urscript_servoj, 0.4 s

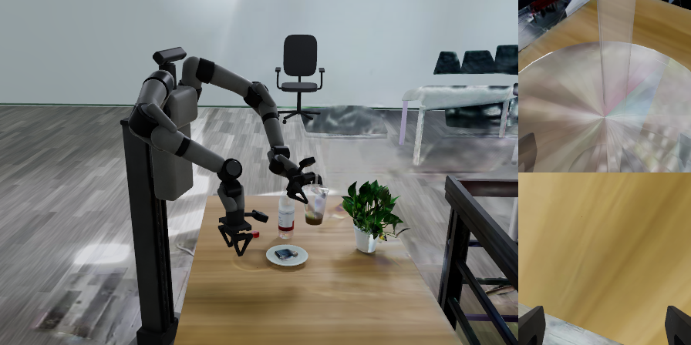R joints -59 63 -77 -99 37 54 -30, 368 -322 165, 0 -1 -100, 76 -65 0, 65. L joints -68 19 -97 -75 85 -15 16, 552 -47 252, 74 -51 -43, -57 -82 0, 78. Camera 898 -1602 922, -31 89 -34, 94 33 0
servoj([-1.0308, 1.1003, -1.3423, -1.7278, 0.6389, 0.9393, -0.5162]) # right
rq_move(70) # right
servoj([-1.1828, 0.3298, -1.6921, -1.3097, 1.4917, -0.2599, 0.2873]) # left
rq_move(34) # left

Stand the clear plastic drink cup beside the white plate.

rq_move(66) # right
servoj([-1.1028, 0.1926, -1.6803, -1.1798, 1.4460, -0.2489, 0.2782]) # left
rq_move(39) # left
